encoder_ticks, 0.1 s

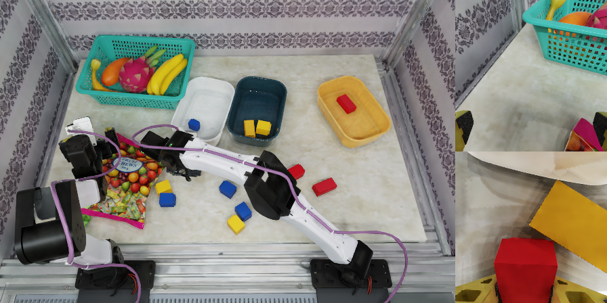R joints 61 148 132 -64 21 63, 312 130 20, 39 -5 -92, -8 -100 2, 31. L joints 12 83 22 40 -6 -1, 368 409 109, 88 32 -36, 32 -95 -4, 93. Camera -167 2 953, 49 1 -87, 0 -100 -1
2744,3732,3544,1319,2288,2768,31,2189,2993,2296,2507,1980,2041,93

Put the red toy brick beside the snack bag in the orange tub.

2744,3734,3554,1312,2293,2773,0,2189,2993,2296,2507,1980,2041,93
